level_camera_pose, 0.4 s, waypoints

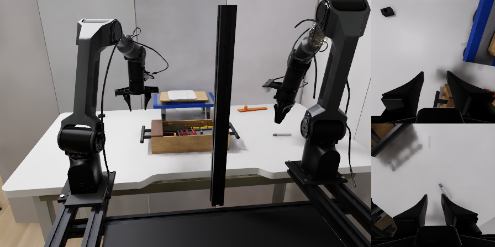R 340 389 928, -12 98 13, 49 -5 87, 31. L -190 378 1023, -6 98 18, 96 1 27, 51. Camera 475, 0 40 92, 100 0 0
R585597482488598513549495587031 L453595506494598518596501527051

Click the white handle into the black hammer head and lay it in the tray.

R588599484491599508534495594032 L440598514493598520595501531052
